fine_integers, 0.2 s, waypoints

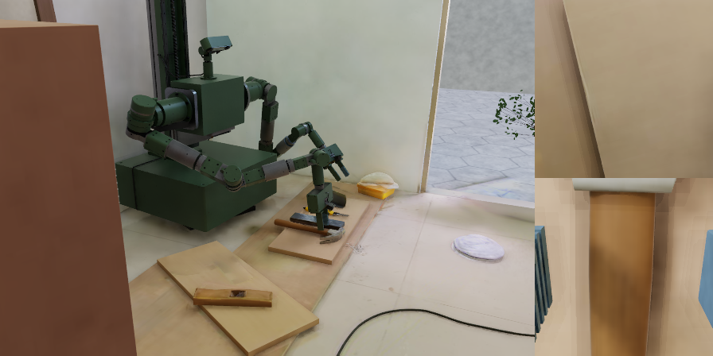R 534 33 78, 15 2 -99, 11 -99 0, 46. L 425 420 145, 70 -5 -71, -11 -99 -4, 64. Camera 1295 -1476 885, -53 78 -34, 83 56 0
53425,3258,7844,-31205,-1756,-2299,4571,42540,42041,14502,28987,-1870,11914,6430

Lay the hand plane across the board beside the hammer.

53247,-109,10895,-31090,-2135,-2445,5110,42545,42037,14506,28988,-1876,11916,6442
